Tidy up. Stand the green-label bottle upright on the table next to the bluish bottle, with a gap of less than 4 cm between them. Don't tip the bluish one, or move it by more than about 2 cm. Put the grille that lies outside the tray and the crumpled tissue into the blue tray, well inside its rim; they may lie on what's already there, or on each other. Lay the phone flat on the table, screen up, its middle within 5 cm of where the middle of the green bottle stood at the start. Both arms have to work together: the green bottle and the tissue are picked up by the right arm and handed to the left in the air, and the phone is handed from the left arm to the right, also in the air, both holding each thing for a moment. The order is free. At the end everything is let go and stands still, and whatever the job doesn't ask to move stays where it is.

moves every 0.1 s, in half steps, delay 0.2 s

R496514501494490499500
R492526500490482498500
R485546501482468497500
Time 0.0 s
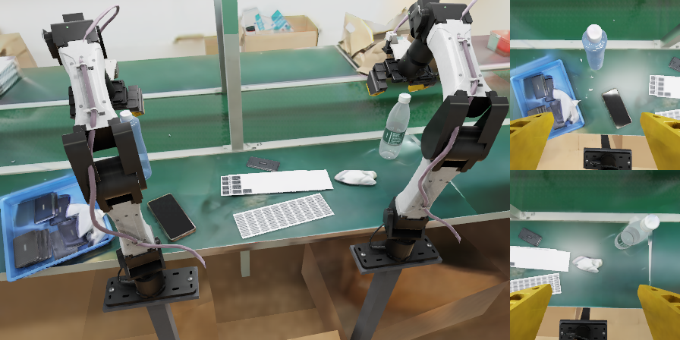C540 R588611460493587549598497518094 L418612430490587548598501520094

R480560500476458495500
R477564502475452493500
R475564501475448493500
R476562499477448491500
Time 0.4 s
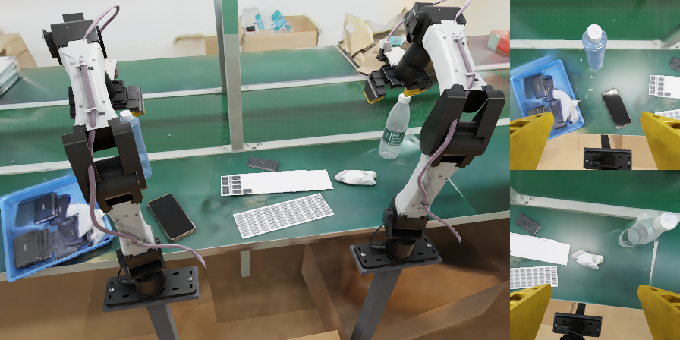C540 R587616460491590542596497528094 L418612430490587548598501520094

R472562499477446491500
R470562496478444489495
R472562497478446488495
R476564497478446486500
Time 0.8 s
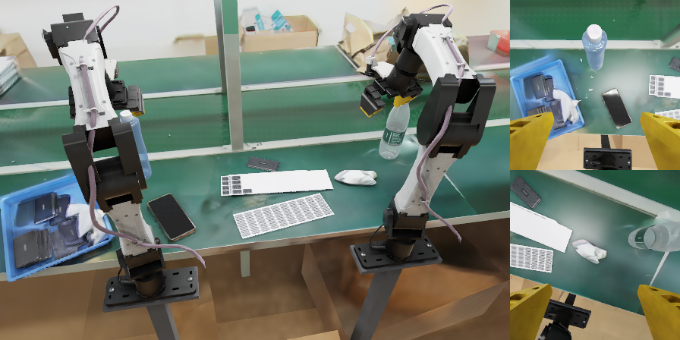C540 R585627461488596525586497551093 L418612430490587548598501520094

R480564496479446482500
R482564497481448480500
R484564497482448478500
R485564501484448478500
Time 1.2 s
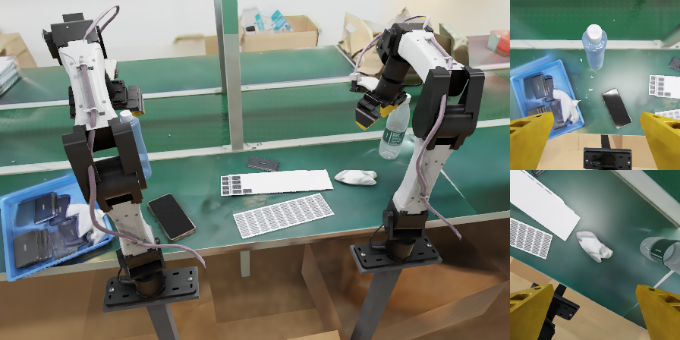C540 R582637461490599511571499571090 L418612430490587548598501520094

R487564504486448477500
R487564502487448475500
R490562500487448475500
R490562500487448473500
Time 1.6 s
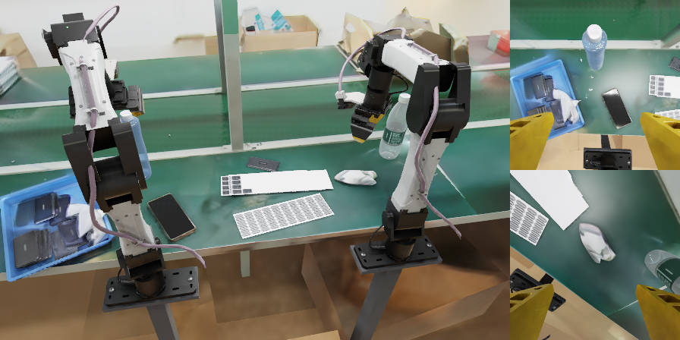C540 R579646462499600502552499586090 L418612430490587548598501520094

R491564502489448473500
R491564502491450472500
R492566500491450472500
R496568497493456474500
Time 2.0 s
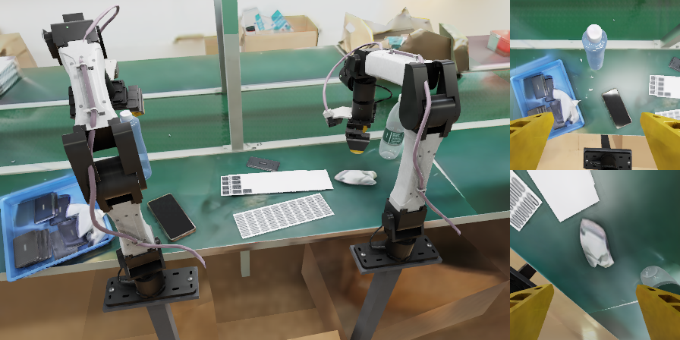C540 R576656463511599498529499596090 L418612430490587548598501520094

R499568496492464478500
R503550494493476484500
R503544494494484489500
R503538496495488493500
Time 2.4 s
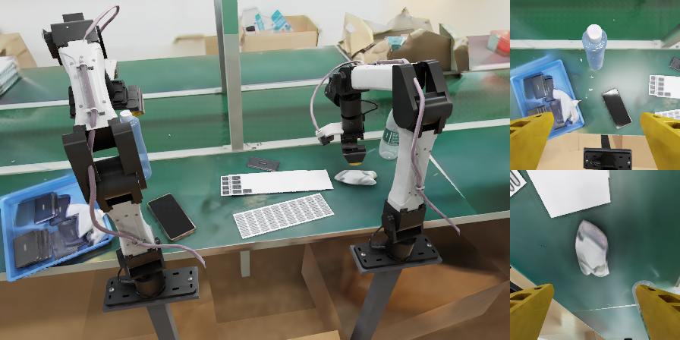C540 R575666463522598499511498599090 L418612430490587548598501520094

R501538494495490495500
R500536492495490495500
R499528494495492495500
R499524494495492495500
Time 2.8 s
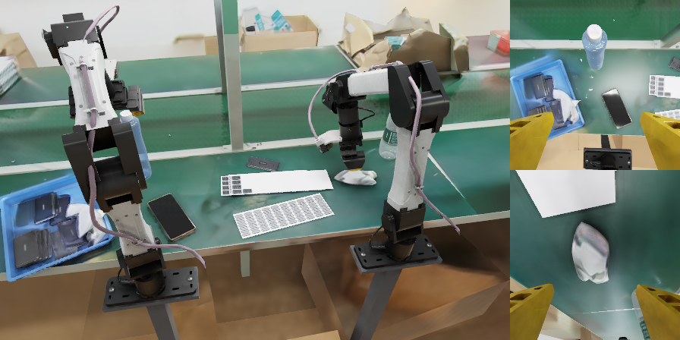C540 R575671464524597500507498600090 L418612430490587548598501520094

R499526494494492497500
R497528493494492497500
R498528491494492497500
R498524491494494497500
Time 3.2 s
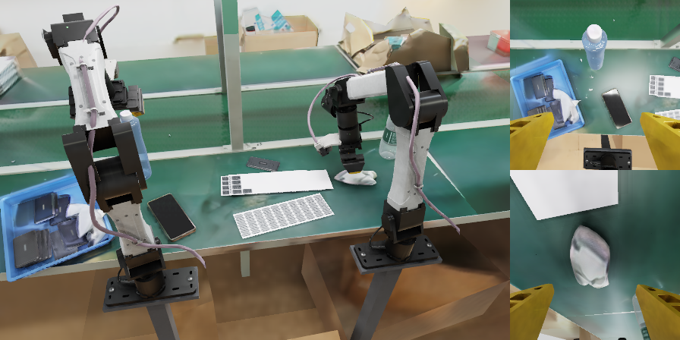C540 R575674464525597500507498600090 L418612430490587548598501520094

R498518491494494497500
R497514493496494497500
R497512493496494497500
R499510494496494497500
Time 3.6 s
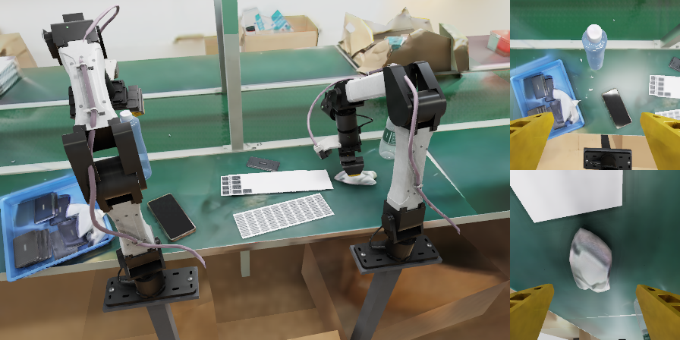C540 R575676464525597500507499600090 L418612430490587548598501520094

R499510494496494497500
R499508496496494497500
R498506498
hold
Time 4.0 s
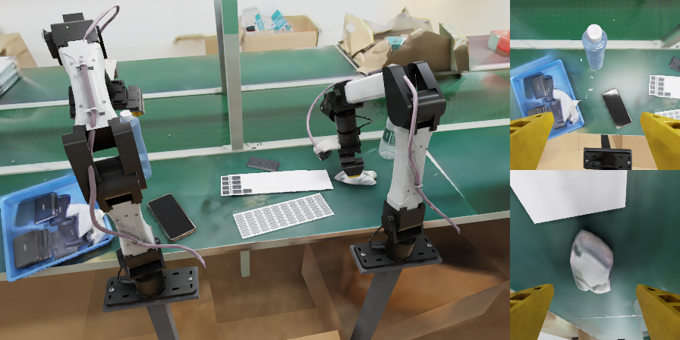C540 R575677463525597499505499600090 L418612430490587548598501520094

hold
hold
hold
R498510498
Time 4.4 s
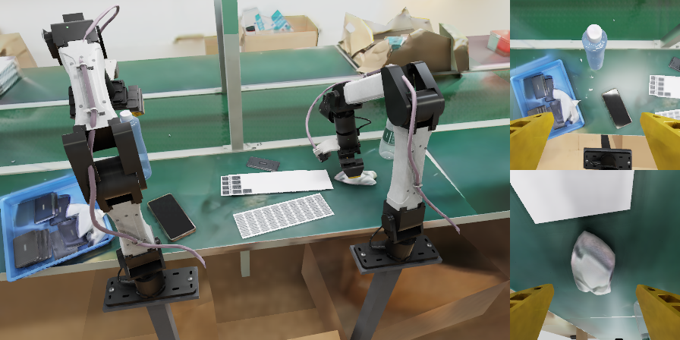C540 R575677463526596499504500600090 L418612430490587548598501520094

R497522495
R498530491
R498532489
R499530494
R499530496500500500500
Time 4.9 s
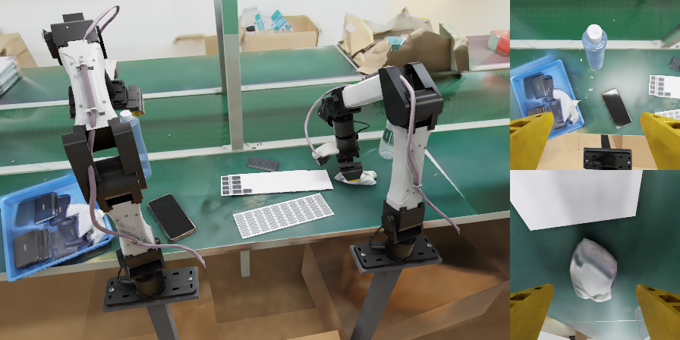C540 R575681462526597499503500600090 L418612430490587548598501520094

R499528496
R501528496
R500526498
R500524498
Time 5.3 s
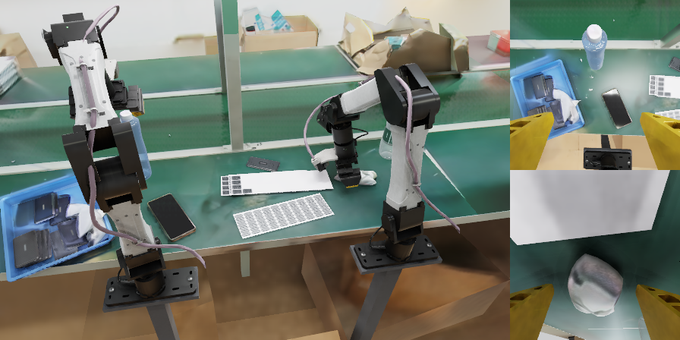C540 R574686462526597500502499600090 L418612430490587548598501520094

R501516496498502500492
R501516496498502500492
R503516496498502502484
R503516496498504502484
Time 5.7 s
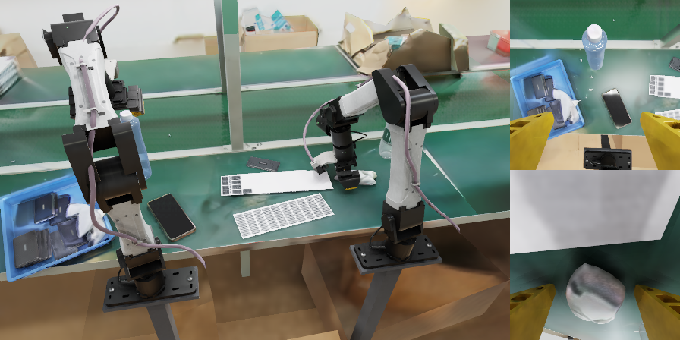C540 R574688462526596500501499600085 L418612430490587548598501520094

R503516496498504502484
R500512498498504502486
R500510498498504502484
R500508498497504504484
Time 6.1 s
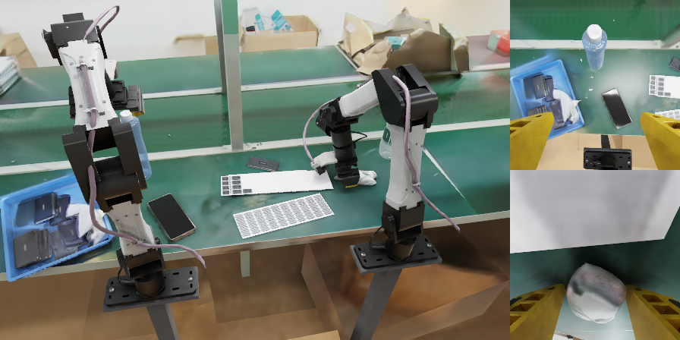C540 R574688462527596500501500600062 L418612430490587548598501520094

R500508498497504504484
R498508498499504504492
R500488498500504502492
R500468498498504502492
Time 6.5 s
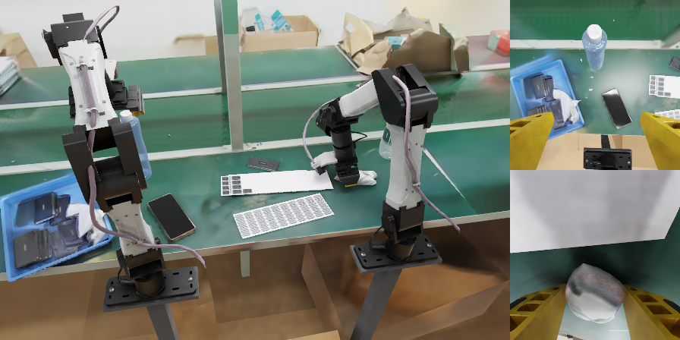C540 R574688462527596500501500600057 L418612430490587548598501520094

R498440502
R492414511505506505490
R467408522515520507490
R449414519517534507490
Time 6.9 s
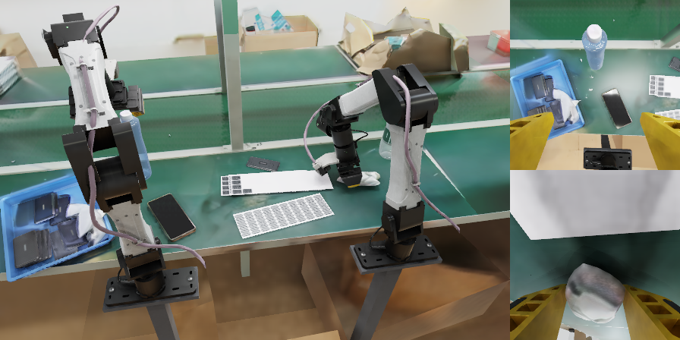C540 R576685458530595494501506600057 L418612430490587548598501520094

R431438511517548507490
R424458503515556509490
R423474499511562506490
R423484495507566505490
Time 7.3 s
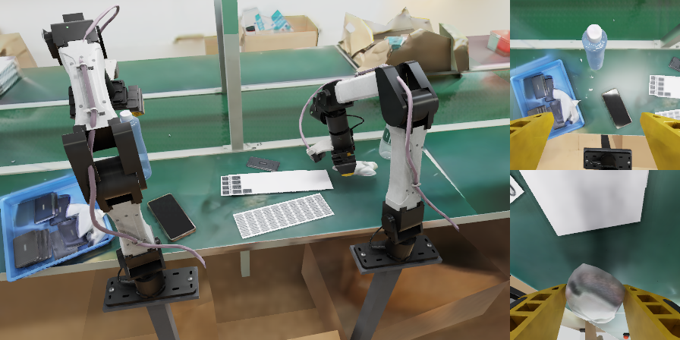C540 R569675459529595494513503599057 L418612430490587548598501520094

R422484495507566505490
R420482492509568506490
R418480492509568506490 L511516496502508500500
R418480490507568507490 L520530494506516501500
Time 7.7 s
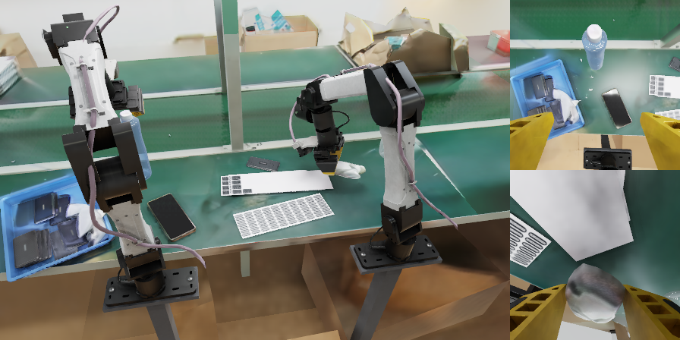C540 R559674457527595488539501592057 L418612430490587548598501520094

R420482491507568507490 L535542488512526502500
R421482489505568507490 L548542483518534501500
R419480488503566505490 L557546481518540500500
R419480488503566505490 L558550485518544500500
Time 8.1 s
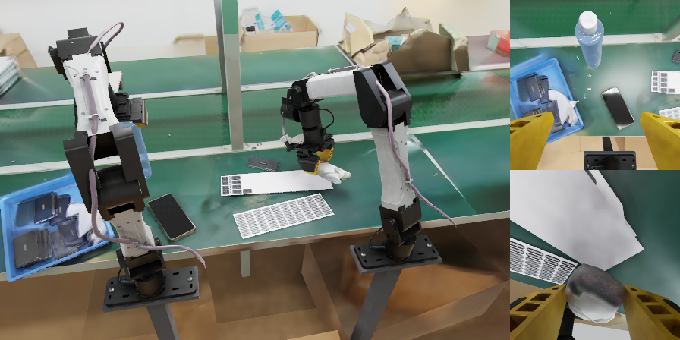C540 R547673455523596483564499577057 L420620428492587549599501514094

R417480488503566505490 L560552487517546497500
R419480486503568505490 L562554488517546497500
R419480486503568505490 L562552488519546498500
R420478484501566504490 L562550488519546496500
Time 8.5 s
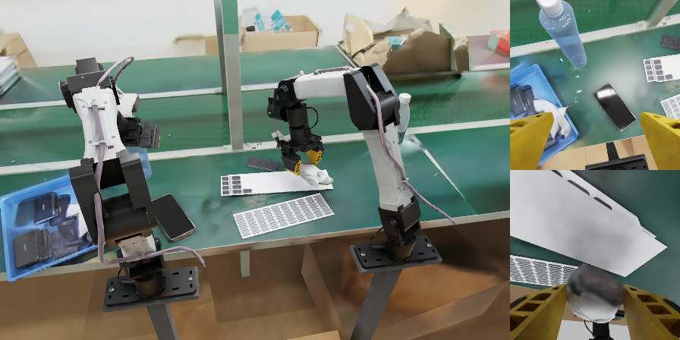C540 R536672453517596478583498556057 L427631425502583555600500496094

R420478484501566504490 L562550488519546496500
R420478484499566504490 L561550490520546494500
R421478485499566504490 L562550488520546494500
R421478485499566504490 L562548488520546494500
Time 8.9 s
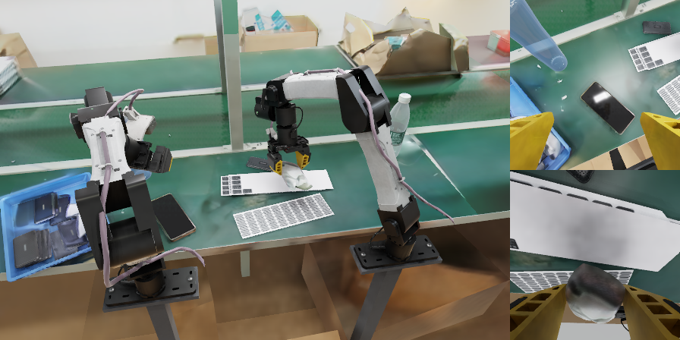C540 R524671450510597476596497529057 L434642422515579559597499476094

R421478485499566504490 L562548488520546492500
R419478486499566504490 L562548488520548492500
R419478488499566504490 L563548488520548490500
R419478488499566504490 L563548488520548490500
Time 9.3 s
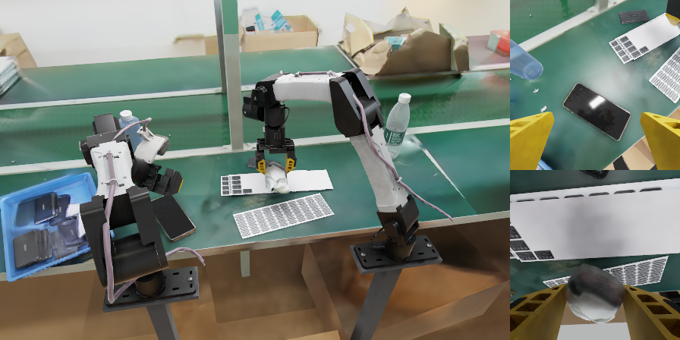C540 R514670448503597474600497501057 L441654419530575559590498457094

R419478488499566504490 L565546488520546490500
R419478488499566504490 L565542490518544489500
R419478488499566504490 L567530503516536489500
R425478489499562504490 L564518515512528490500
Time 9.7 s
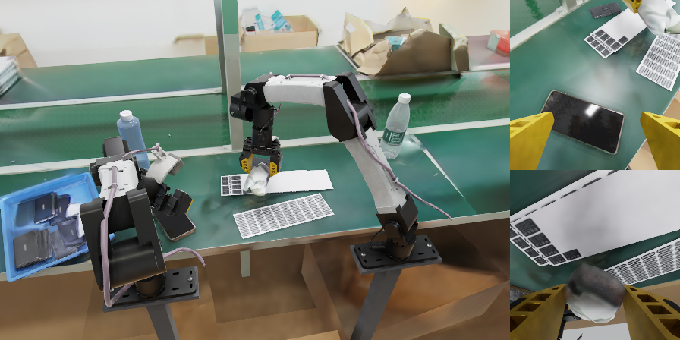C540 R502670445496597476596497472057 L449665416545570556579498439094

R444478493499550504490 L551508512504516489500
R452478495497544504490 L535502509498506489500
R456478497499538504490 L525500509498500491500
R456480497499534506490 L520496512499498494500
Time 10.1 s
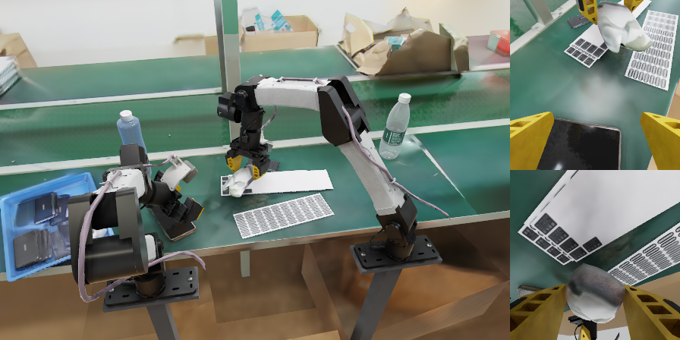C540 R493669443490597478586497449057 L457669418554565553569502428094

R460482496499530506490 L517498509497498495500
R466482497499524504490 L513500509496498497500
R468480498499522504490 L507498505
R468480498501520506490 L503496505
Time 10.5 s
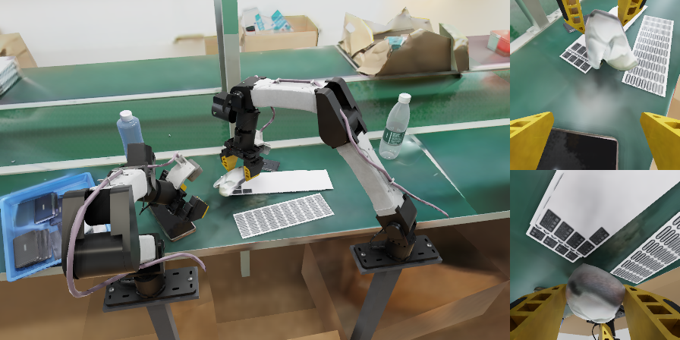C540 R489669443488597480578497438057 L460669420556564553568500427094

R470480498501520506490 L503496505
R472480499501518504490 L503494505
R477482502501514504490 L503496505
R481482502501510504490 L501496504
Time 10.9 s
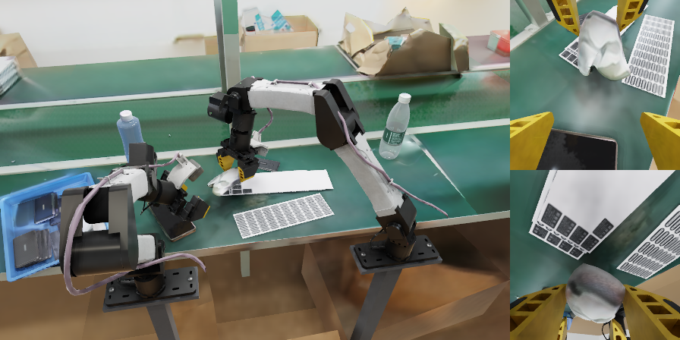C540 R485668442485597481572497431057 L461669420556565552569499427094

R487484504501506504490 L502496502
R487484504501504504490
R487484504501504504490
R487484504501504504490 L500496502
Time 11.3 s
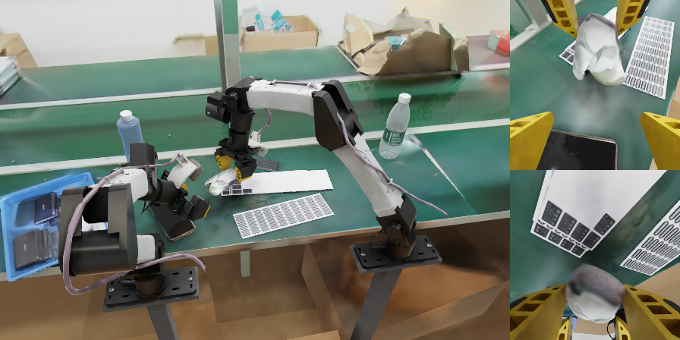C540 R484668442485597481570497428057 L461669420556564552569499427094

R492486500
R496492499 L500496502
R498494498
R498494498
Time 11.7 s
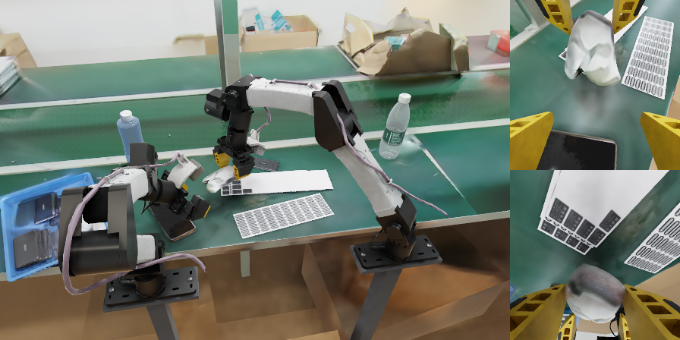C540 R482667443483597482569499427057 L461669420556564552569498427094

R500496498
hold
hold
hold
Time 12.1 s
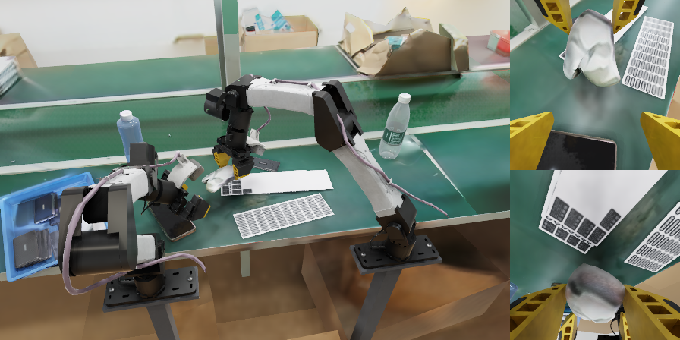C540 R482666443483597482568499427057 L461669420556564552569498427094

L505494515500496500500
L509490528500494500500
L521492539498494498500
L526496542496492499500
L519498530496492499500
L515500527494492499500
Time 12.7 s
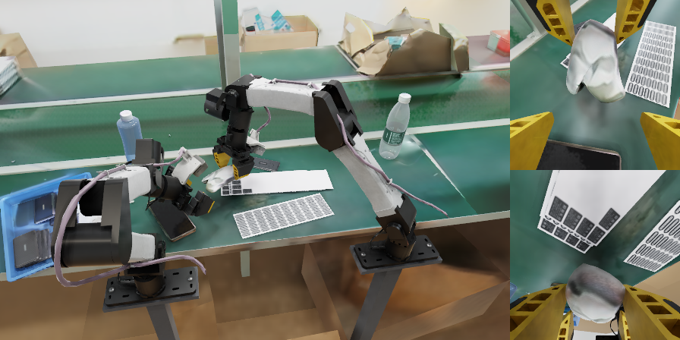C540 R482666443483597482568499427057 L463668424556563553568500427094

L513498527496492499500
L515498527496494499500
L511498525498494500500
L506498520
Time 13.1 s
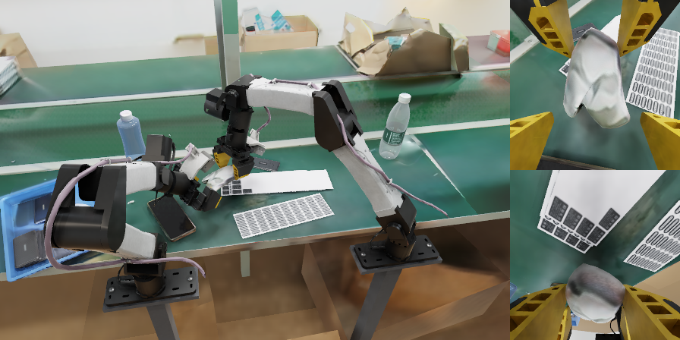C540 R482666443483597482568499427057 L468668428556564553569500428094

L507498518
L509496518
L510496520
L508496520
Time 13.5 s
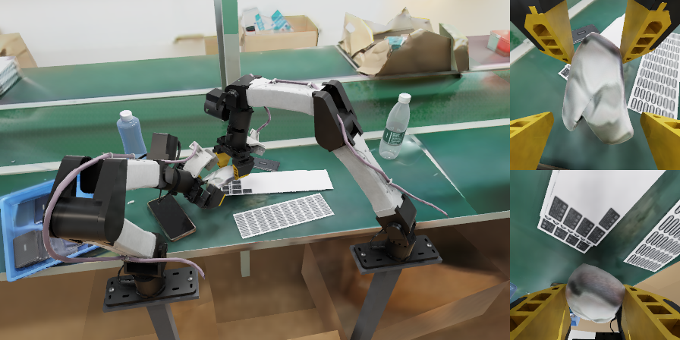C540 R482666443483597482568499427057 L470669430556564553570499428094

L505496517498496502492
L503496515500498502492
L500496512500498500484
L498498508500498500484
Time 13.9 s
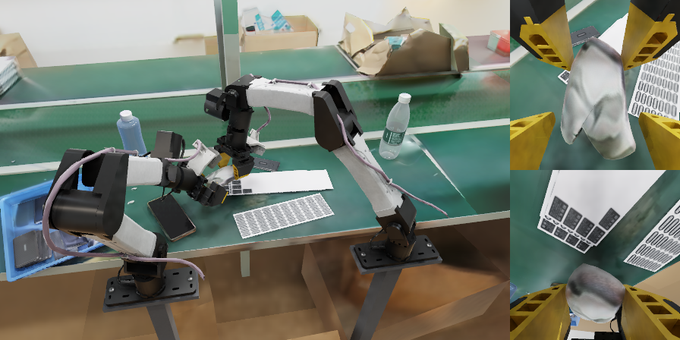C540 R482666442483597482568499427057 L471669432555564553570499429089

L498498508500498500484
L498498508500498500484
L498496508500498500484
L498496508500498500484
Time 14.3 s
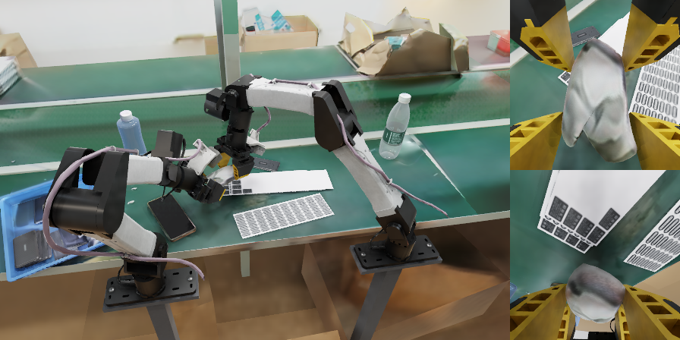C540 R482666443483597482568499427057 L472669432555564553570499428065

L496496507502498500484
L497496506502496500492
L497496506502498500492
L497496504500498500492
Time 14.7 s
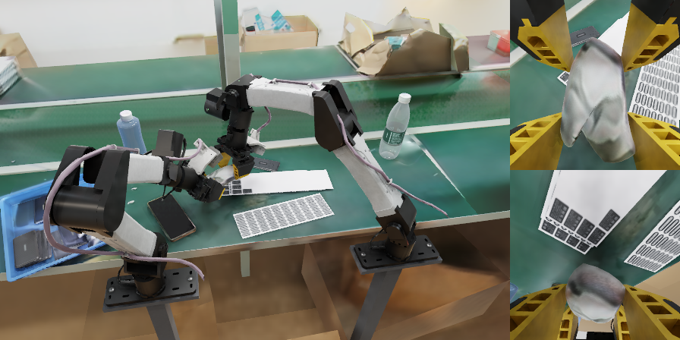C540 R482666443483597482568499426057 L472669432556564552570498428061

L499496504
L499496504
L499496504
L500496502
L500496502
hold
L500496502
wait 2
R500500498500498500528
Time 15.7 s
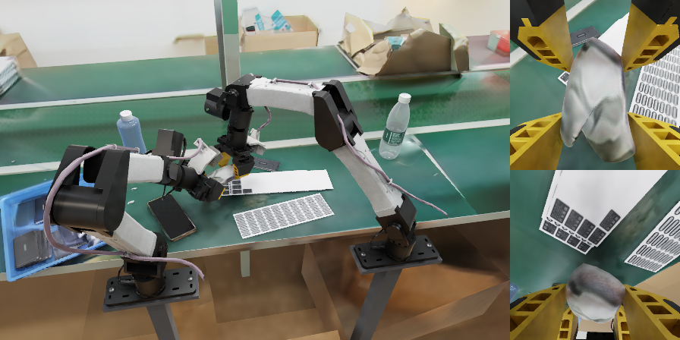C540 R482666443482597483568499426057 L472669433555565552570499428061

R500500498500498500528
R502500500500500500517
R505502505 L501516486
R513486515 L501518486
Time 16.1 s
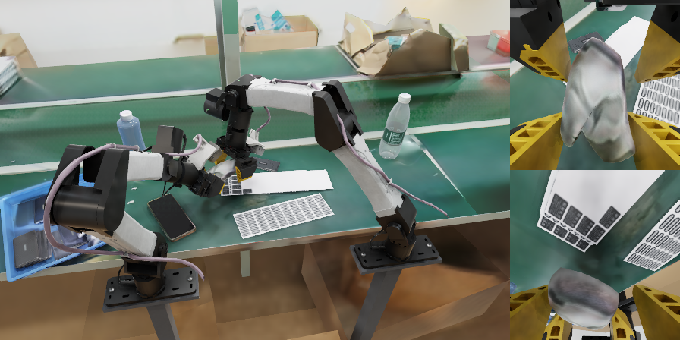C540 R482666442482597481569499428083 L472666435555563555571499430061

R522468523 L501518486
R535452541 L501518486
R544442557506502503500 L496520487
R561452561508492502500 L472524486495496505490
